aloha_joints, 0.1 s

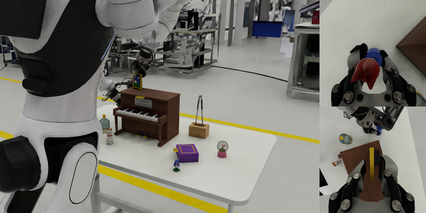R joints 28 -89 -46 -75 25 -16 25, 476 86 268, 14 48 -87, 96 -27 0, 26. L joints 34 -54 -11 -60 32 -16 -18, 534 188 58, 46 -45 -76, -70 -72 0, 22. Camera -658 -730 565, 81 50 -31, 52 -85 0
[0.595, -0.942, -0.188, -1.041, 0.563, -0.277, -0.322, 0.18, 0.495, -1.555, -0.806, -1.315, 0.441, -0.284, 0.437, 0.21]

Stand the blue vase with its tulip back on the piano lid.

[0.583, -0.904, -0.197, -1.110, 0.546, -0.260, -0.361, 0.07, 0.553, -1.508, -0.801, -1.376, 0.451, -0.290, 0.450, 0.22]
